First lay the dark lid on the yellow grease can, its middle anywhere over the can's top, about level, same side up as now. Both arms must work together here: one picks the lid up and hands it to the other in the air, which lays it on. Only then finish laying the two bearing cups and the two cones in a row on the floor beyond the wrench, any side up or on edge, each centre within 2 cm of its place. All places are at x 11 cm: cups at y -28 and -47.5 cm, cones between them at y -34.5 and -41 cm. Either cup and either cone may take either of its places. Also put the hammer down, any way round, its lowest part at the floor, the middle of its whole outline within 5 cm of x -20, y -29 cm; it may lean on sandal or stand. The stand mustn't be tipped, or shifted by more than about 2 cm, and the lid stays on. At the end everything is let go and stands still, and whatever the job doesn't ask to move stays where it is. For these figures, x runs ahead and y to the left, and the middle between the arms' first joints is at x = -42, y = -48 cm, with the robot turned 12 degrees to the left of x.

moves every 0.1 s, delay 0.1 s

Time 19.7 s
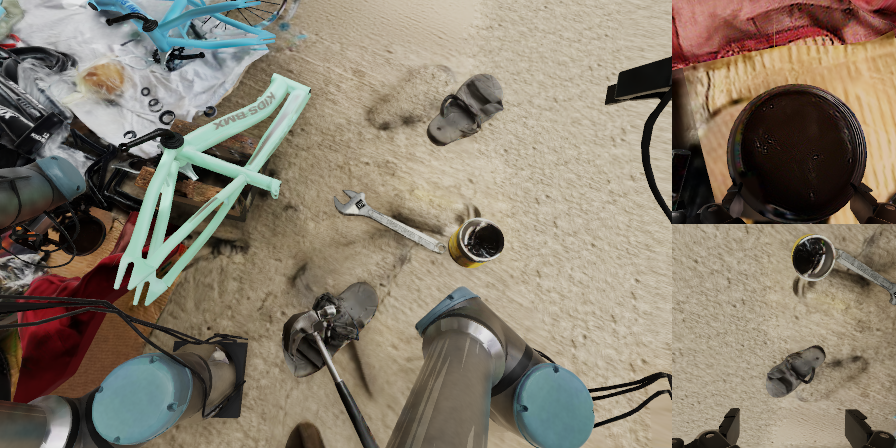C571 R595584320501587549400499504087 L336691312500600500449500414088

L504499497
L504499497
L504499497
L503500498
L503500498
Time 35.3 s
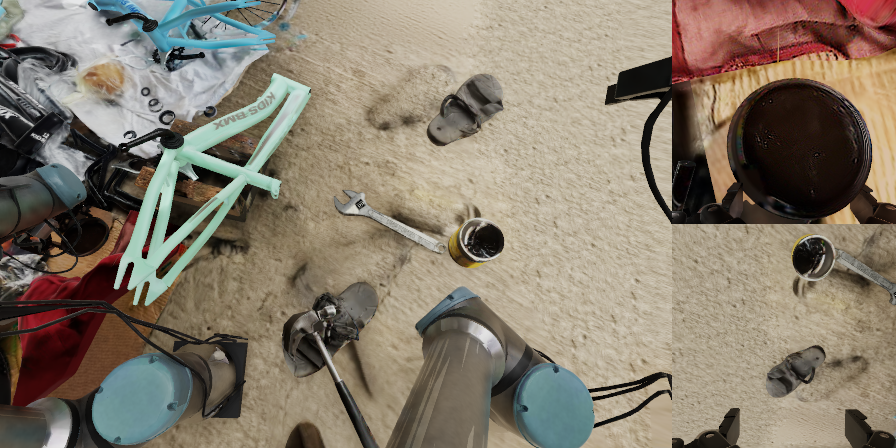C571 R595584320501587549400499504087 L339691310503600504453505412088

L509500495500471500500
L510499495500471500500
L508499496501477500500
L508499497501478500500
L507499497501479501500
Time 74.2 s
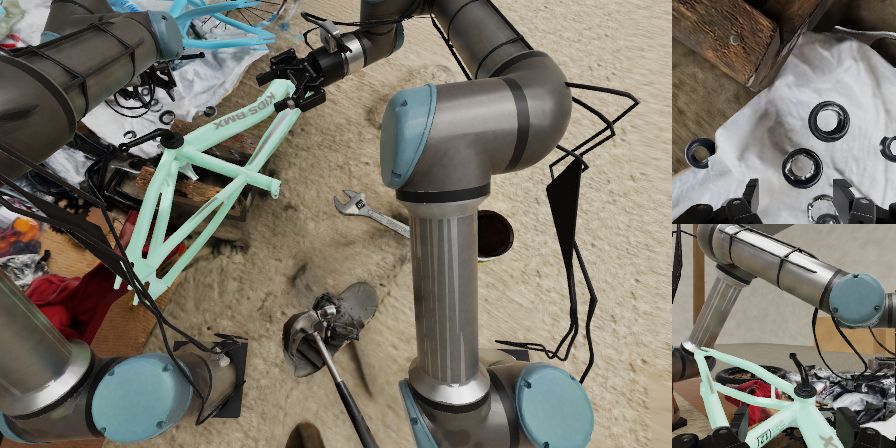C571 R460634365415500447447500585076 L381675395500600500406500467065

L495506499
L497503499
L498502500
hold
hold
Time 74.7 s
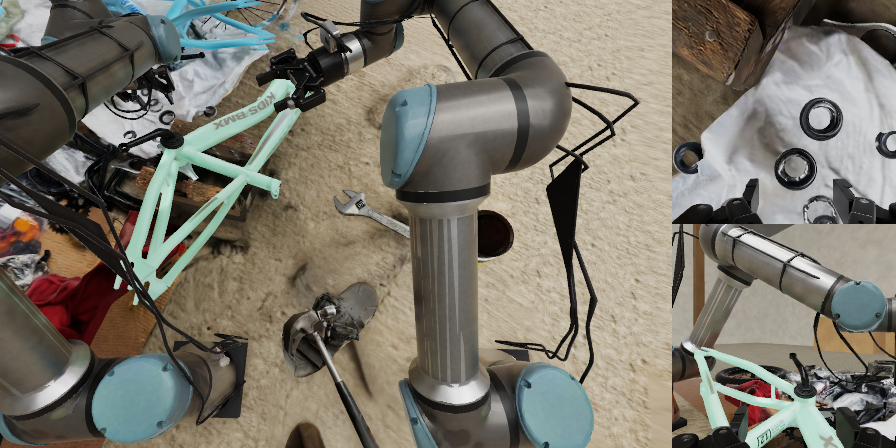C571 R460634365415500447447500585076 L379678395500600500404500470065

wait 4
L500505499
L499511498
L499511498
L499516497
L499519497
L500516497
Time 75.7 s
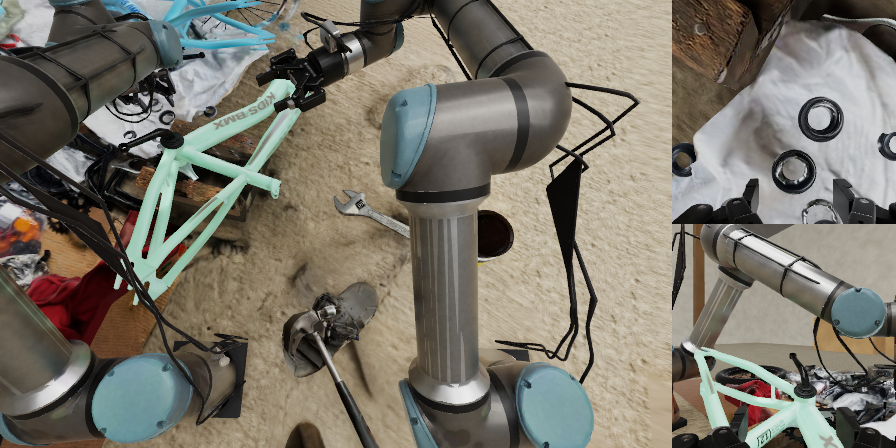C571 R460634365415500447447500585076 L379680395500600500405500470065

L500518498
L500519498
L500516498
L500514498
L500512498
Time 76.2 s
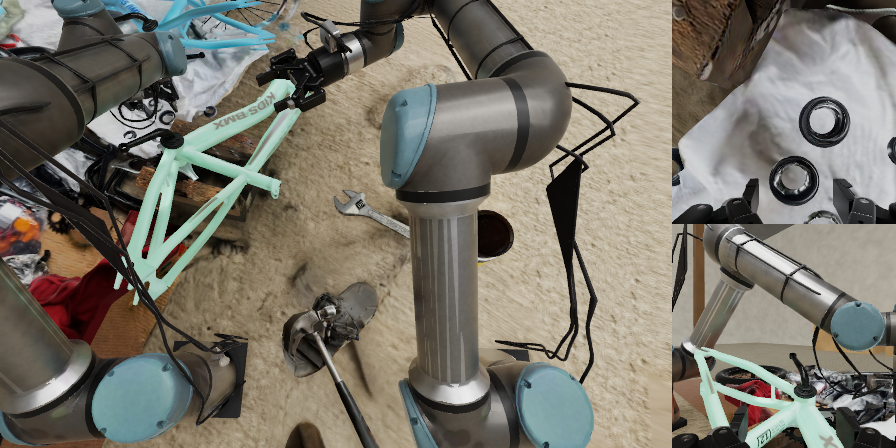C571 R460634365415500447447500585076 L379685394500600500405500470065

L500510499
L500510499
L500509499
L500509499
L500507499
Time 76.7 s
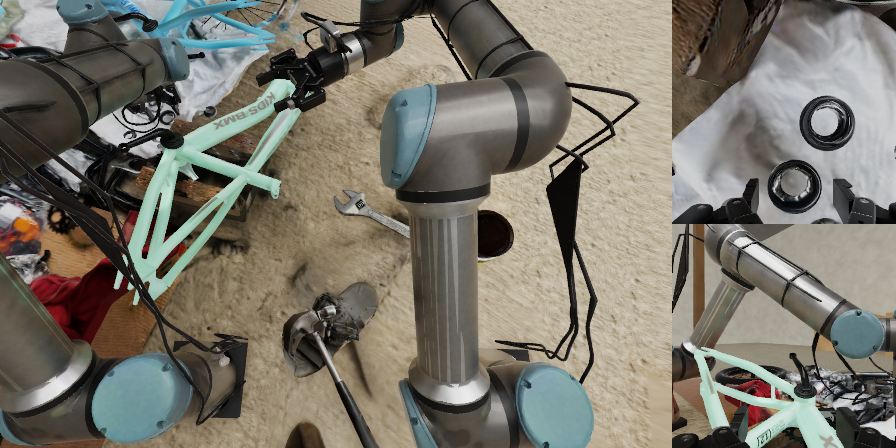C571 R460634365415500447447500585076 L379688394500600500405500470065

L500505499
L501503499499500500460
L501502498499500500460
L501501499499500500460
hold
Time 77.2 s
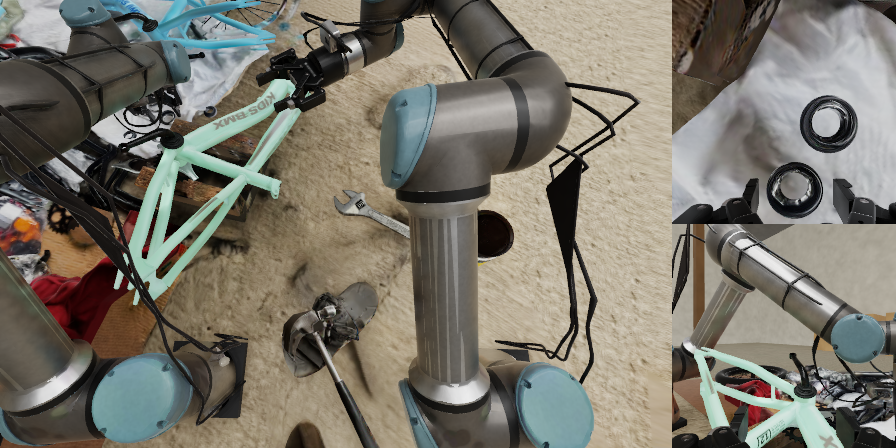C571 R460634365415500447447500585076 L379689394500600500405500470060

L500499500500500500460
L500499500500500500460
L500490500500500500460
L500481500500500500460
L505464498501499500490
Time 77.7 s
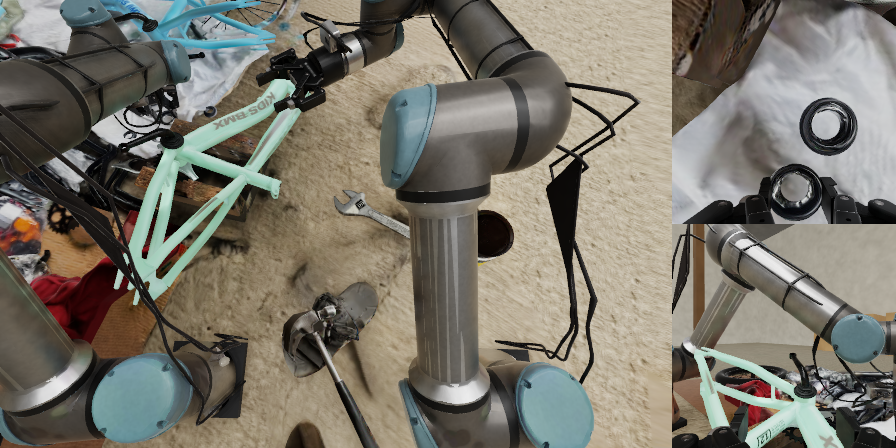C571 R460634365415500447447500585076 L379689393500600499405500470044

L510449497501497500490
L522440492501492500490
L532435488501488500490
L538436485501485500490
L541439482500484500490
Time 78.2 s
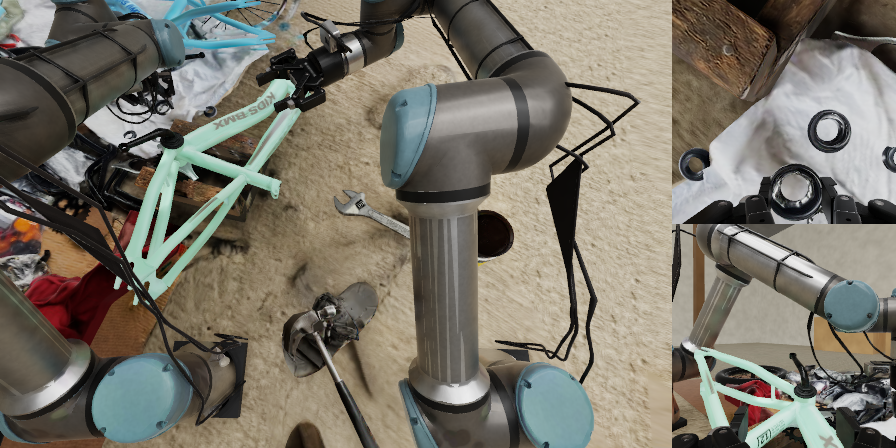C571 R460634365415500447447500585076 L383675392500600500406500465044

L536449483500486500490
L530458486500488500490
L520472490500492500490
L513482494500495500490
L507490496
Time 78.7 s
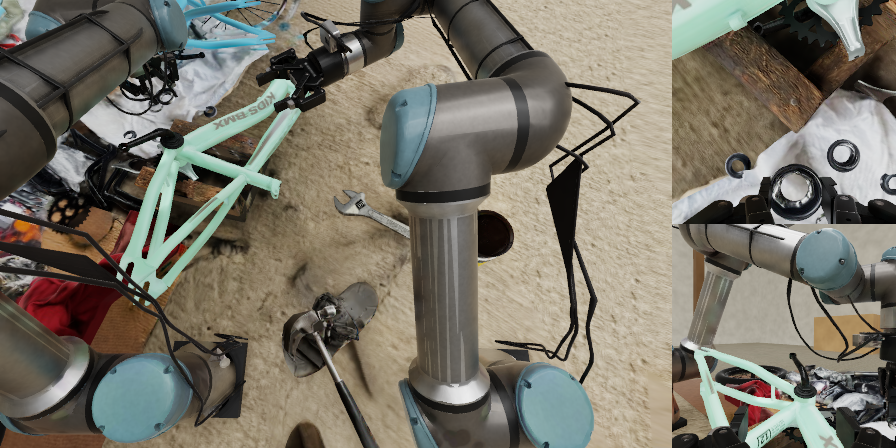C571 R460634365415500447447500585076 L393661388500600499412500453044

L503495498
L501497499
L500498499
hold
hold
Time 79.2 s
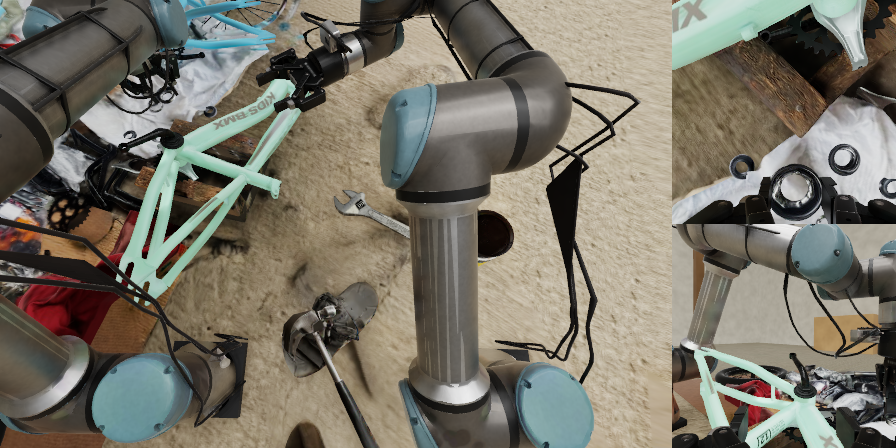C571 R460634365415500447447500585076 L394660387500600499413500451044

L516490498
L555466492501499500490
L605435477500498500490
L598439478
L628419457500497500490
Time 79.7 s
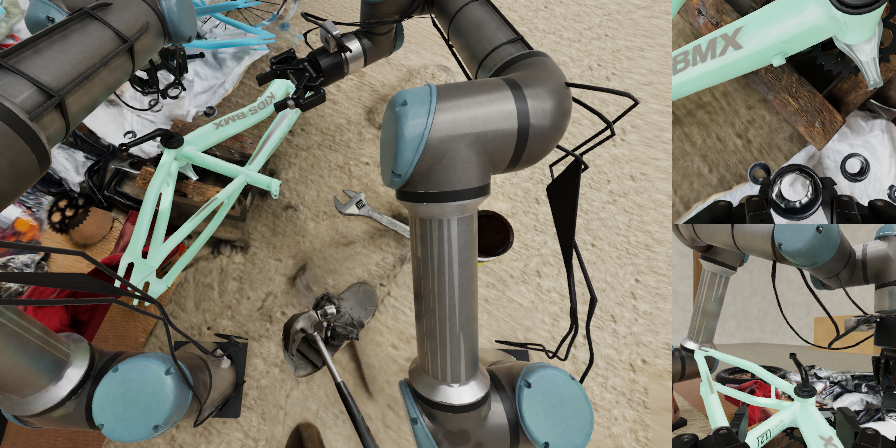C571 R460634365415500447447500585076 L405652385500600500413500451044

L598438463
L614426444500497500490
L584444455
L588440443
L573449447500498500490
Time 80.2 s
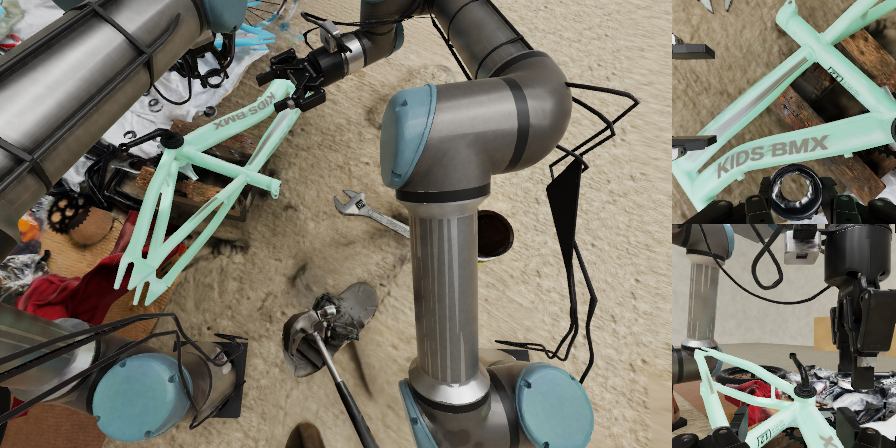C571 R460634365415500447447500585076 L438631373500600500415500448044

L554462458
L535476472
L519487484
L509494492
L504498497
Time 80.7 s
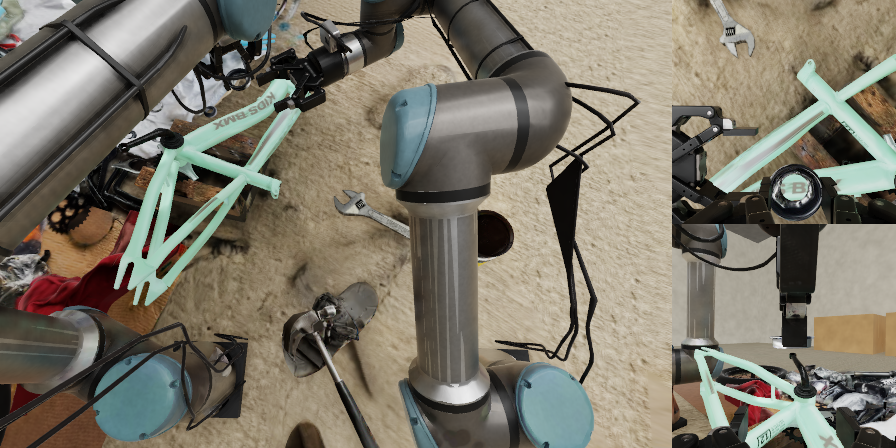C571 R460634365415500447447500585076 L454620362500600500415500447044

L502499499
hold
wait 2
R496492497
R491484494
R485472489
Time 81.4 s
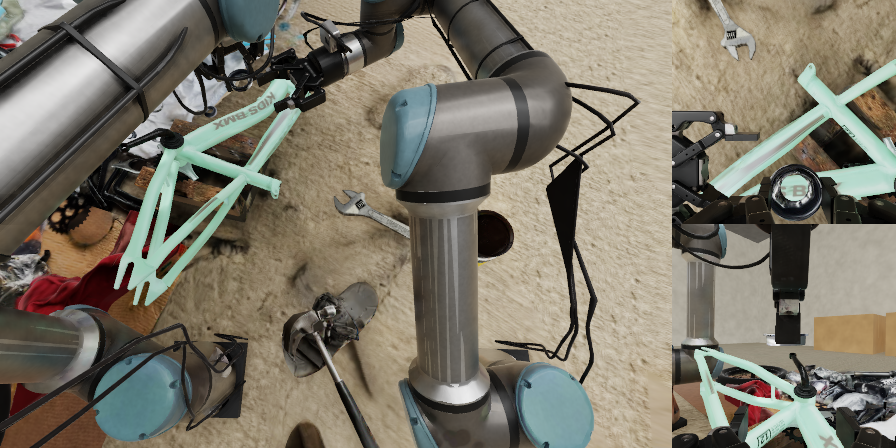C571 R460634365415500447447500585076 L454620361500600500415500447044

R479463485
R478460485
R478460485
R480464487
R483469488
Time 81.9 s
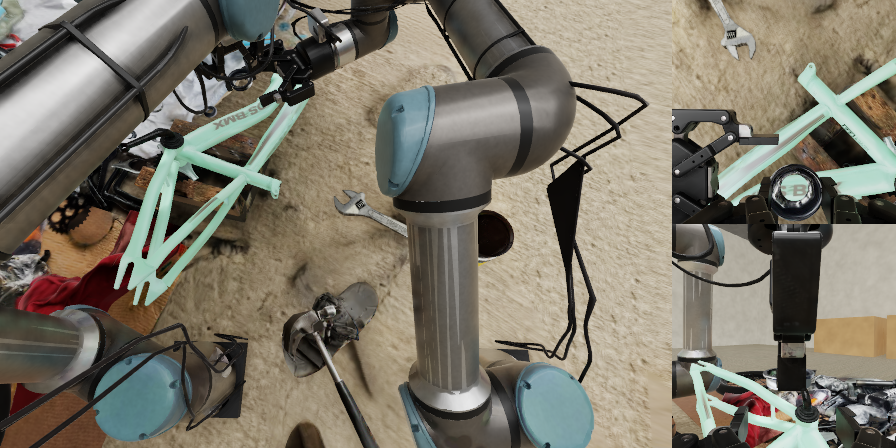C571 R455624362415500447447500585076 L454620361500600500415500447043

R488477491
R492485494
R495491497500500500460
R497494498500500500460
R499496499500500500460
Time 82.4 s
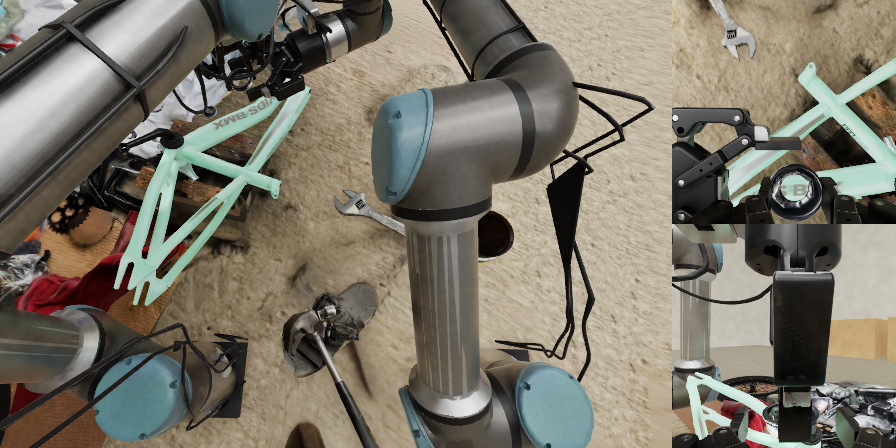C571 R451618359415500447447500585076 L454620361500600500415500447043

hold
R501500500500500500460
R501501501500500500460
R501501501500499500460
R501501501500499500460
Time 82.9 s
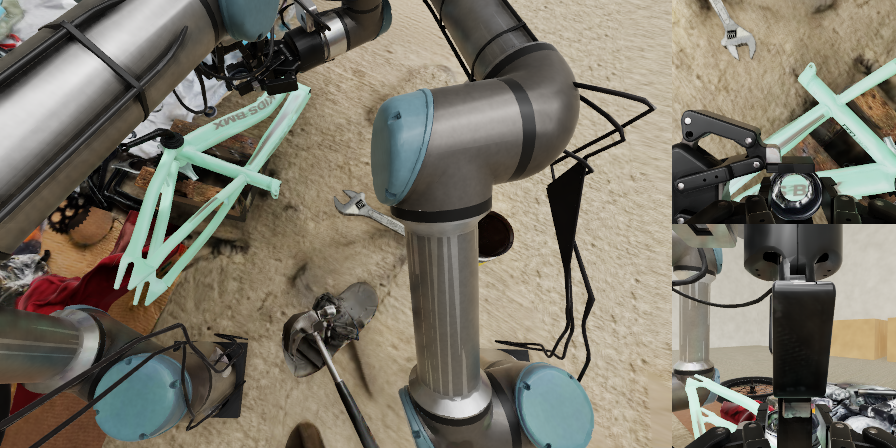C571 R451617359415500447447500585043 L454620361500600500415500447043

R501501500500499500460
R501502500
R501502500
R500502500
R500502500
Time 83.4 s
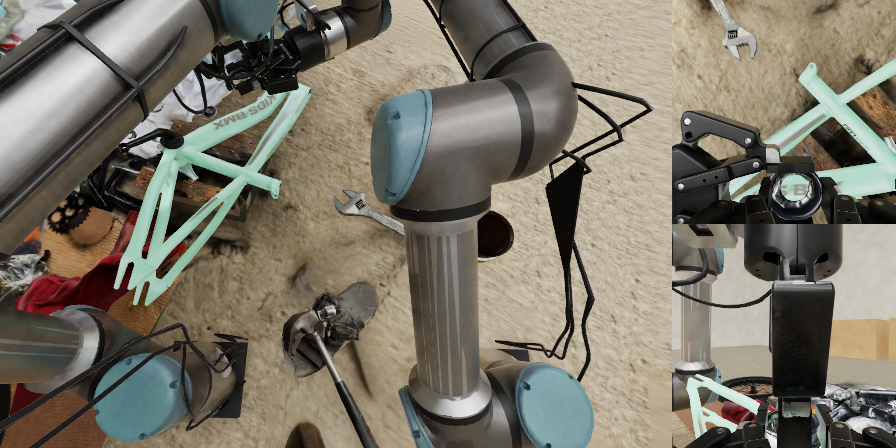C571 R451617359415500447447500585043 L454620361500600500415500447043

hold
L499501499500500500514
L499501499500500500512
L499501500500500500512
L499500500500500500512
L499491500500500500512
